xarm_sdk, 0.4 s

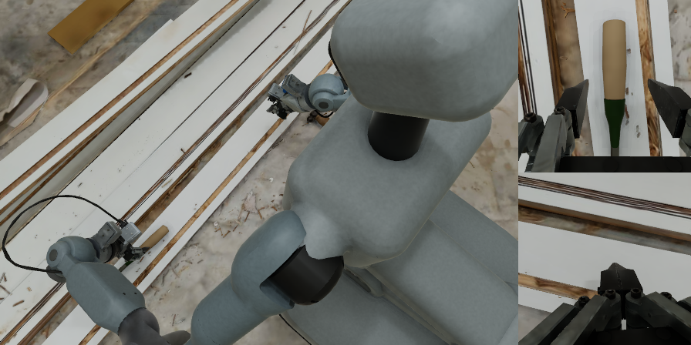R 369 -188 120, 54 16 -83, 29 -96 1, 0. L 383 397 115, -4 -35 -94, -100 9 1, 55. Camera 4 286 1312, 20 -23 -95, -76 -65 0
right.set_servo_cartesian([369.3, -188.4, 120.1, 179.6, -34.1, 17.0])
right.set_gripper_position(0)
left.set_servo_cartesian([382.7, 397.3, 115.0, 179.7, -20.5, -95.0])
left.set_gripper_position(460)

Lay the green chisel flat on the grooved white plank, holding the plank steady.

right.set_servo_cartesian([368.8, -187.5, 120.5, 179.7, -34.2, 17.0])
left.set_servo_cartesian([382.9, 400.8, 116.7, 179.8, -20.2, -95.0])
left.set_gripper_position(467)
